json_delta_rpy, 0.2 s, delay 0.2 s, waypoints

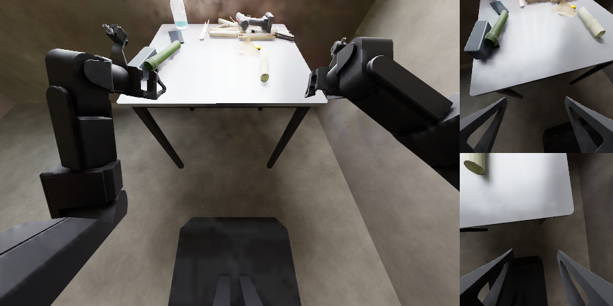R 621 -273 94, 42 -6 -90, -12 -99 0, 72. L 603 272 138, 72 -19 -67, -25 -97 0, 99. Base. Camera 218 24 396, 50 0 -86, 0 -100 0

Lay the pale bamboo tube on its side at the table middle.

{"right": {"rotation": {"roll": 0.1, "pitch": -0.7, "yaw": -0.6}}, "left": {"rotation": {"roll": 0.0, "pitch": 0.3, "yaw": 0.0}}, "base": {"forward": 12.8, "left": 4.6, "turn_left": 0.0}}
